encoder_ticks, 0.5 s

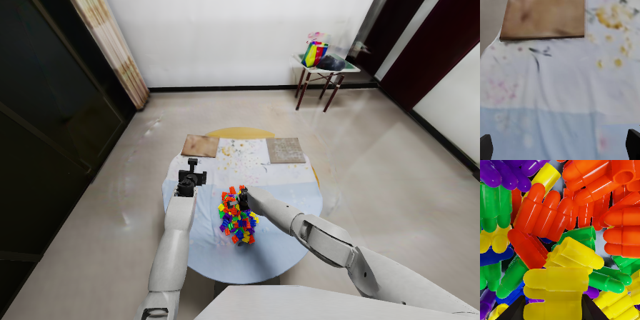R joints -32 -6 68 43 31 -16 48, 515 45 83, 2 15 -99, 96 27 6, 37. L joints -5 9 1 -97 -1 41 0, 604 302 349, 78 10 -62, 0 -99 -17, 89. Torso joints -30. Base. Camera 160 58 1066, 60 0 -80, 0 -100 0
1688,1975,2820,2533,2404,1871,2599,37,1995,2152,2056,944,2038,2516,2051,89,-30,0,0,2048

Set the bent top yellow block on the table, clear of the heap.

1689,1936,2819,2620,2406,1835,2632,33,1995,2152,2056,944,2038,2516,2051,89,-30,0,0,2048
